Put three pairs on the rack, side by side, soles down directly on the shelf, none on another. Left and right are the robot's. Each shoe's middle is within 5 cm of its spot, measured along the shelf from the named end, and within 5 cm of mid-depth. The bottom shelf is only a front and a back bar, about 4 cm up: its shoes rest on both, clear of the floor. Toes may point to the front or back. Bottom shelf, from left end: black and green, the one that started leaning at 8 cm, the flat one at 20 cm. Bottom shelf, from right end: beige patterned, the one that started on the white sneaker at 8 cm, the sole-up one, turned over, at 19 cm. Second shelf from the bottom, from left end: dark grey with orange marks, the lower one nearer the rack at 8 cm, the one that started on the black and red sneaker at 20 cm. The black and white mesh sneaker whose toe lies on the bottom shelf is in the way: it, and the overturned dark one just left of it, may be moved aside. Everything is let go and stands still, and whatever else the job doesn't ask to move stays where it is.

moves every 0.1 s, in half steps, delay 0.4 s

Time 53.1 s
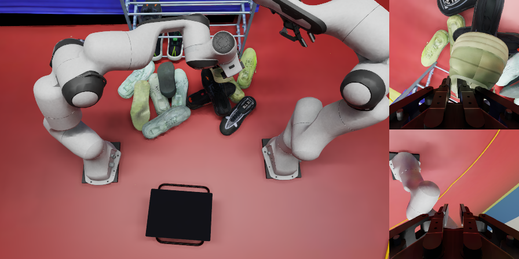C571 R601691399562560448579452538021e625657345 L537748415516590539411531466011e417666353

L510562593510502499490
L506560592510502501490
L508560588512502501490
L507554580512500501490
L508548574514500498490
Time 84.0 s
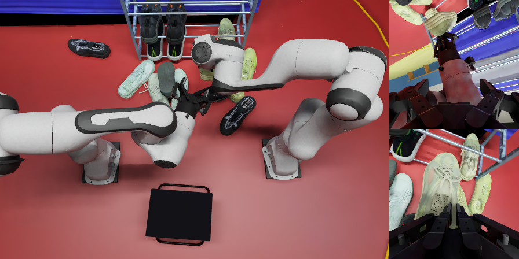C571 R523754420519587546594470518007e608655339 L502711370529521593414464535085e371660303

R495564581512500501493
R496560577512498501493
R498552571514498500493
R497548569516500502493
R495548565518500502493
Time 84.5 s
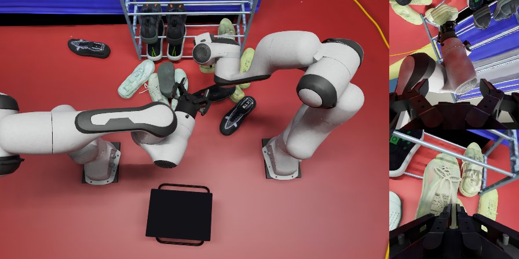C571 R523771441518582554594469516007e593658349 L502711370529521593414464535085e371660303

R495548567518498500493
R497544565518500500493
R496540559518500500493
R496536555518500500493e462536534
R496534553520500502493e463538532
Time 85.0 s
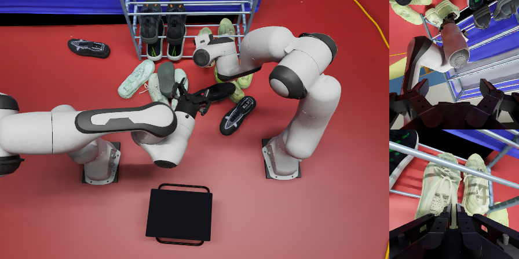C571 R523785458517574565594467512007e579665359 L502711370529521593414464535085e371660303

R499530548516500502493
R498526540512498501493
R497518528506498499493
R497512525
R500506514
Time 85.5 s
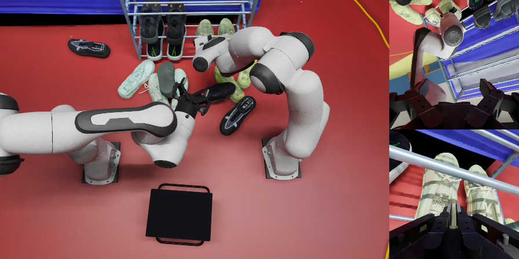C571 R523795473517563576594466507007e568675367 L502711370529521593414464535085e371660303

R501502506
R500500500500500500515
R500500500502500500515
R500500500502500500514
R502502498500500500505
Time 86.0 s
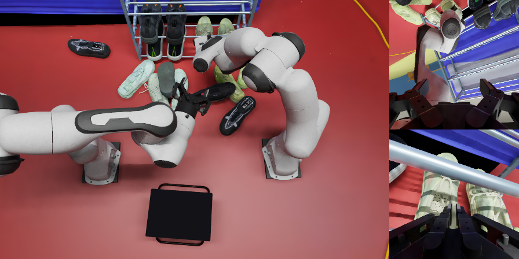C571 R522799479517560578594466506007e564680371 L502711370529521593414464535085e371660303

hold
hold
hold
hold
hold
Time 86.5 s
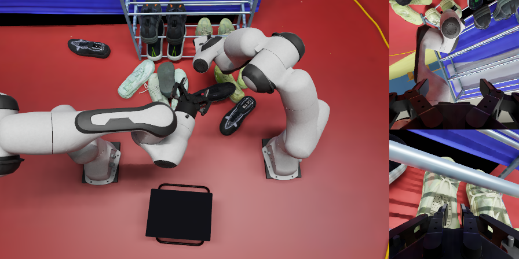C571 R522799479517559579594466506022e564679370 L502711370529521593414464535085e371660303

R496486482
R490470465
R485448439
R484438429
R490438425496504500540
R494436426492504503540
R497430420487506507540
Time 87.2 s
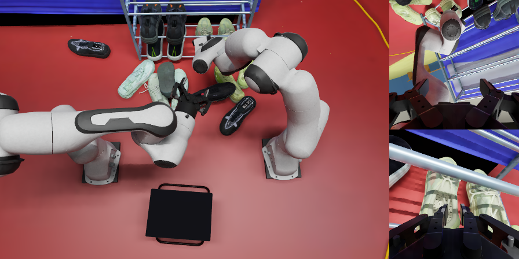C571 R521795474516560578594466506022e566676367 L502711370529521593414464535085e371660303

R502424411481508512540
R504424407477510511540
R504424409477510511533
R504438423481508510524
R503448435485506508516
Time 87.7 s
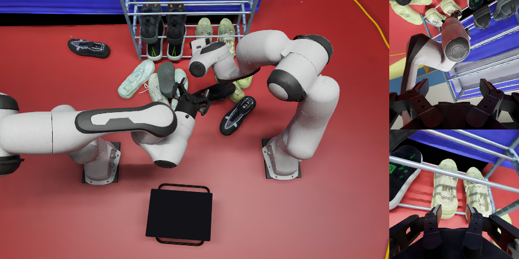C571 R517778454516566573596472505048e580664355 L502711370529521593414464535085e371660303

R505466457489506505507
R502474468492504503500
R500488484
R501496494
hold
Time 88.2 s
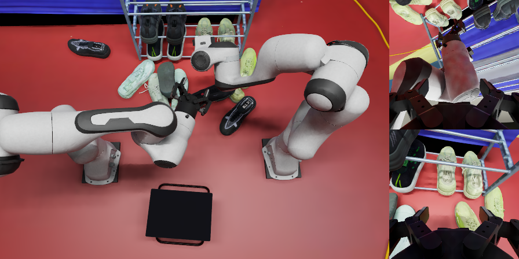C571 R518762434513579560598482502085e599656345 L502711370529521593414464535085e371660303

hold
hold
hold
hold
hold
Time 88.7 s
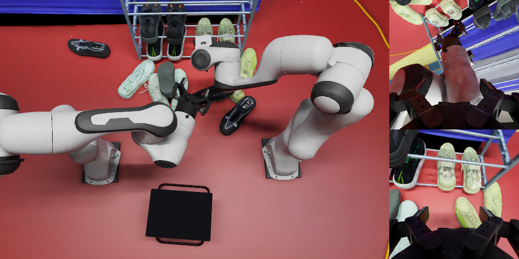C571 R518760431513581558598483502085e602656343 L502711370529521593414464535085e371660303

hold
hold
hold
hold
hold
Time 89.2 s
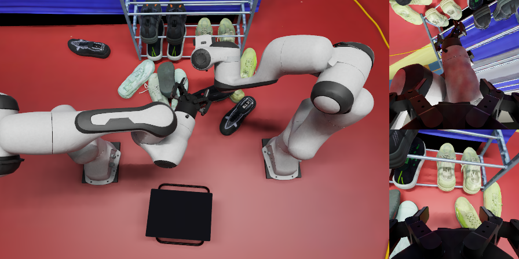C571 R518759431513580558598483501085e602656343 L502711370529521593414464535085e371660303

hold
hold
hold
hold
hold
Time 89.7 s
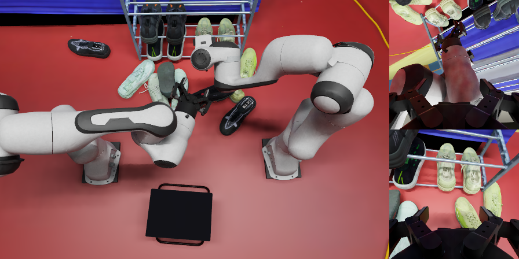C571 R518759431513580558598483501085e602656343 L502711370529521593414464535085e371660303

done
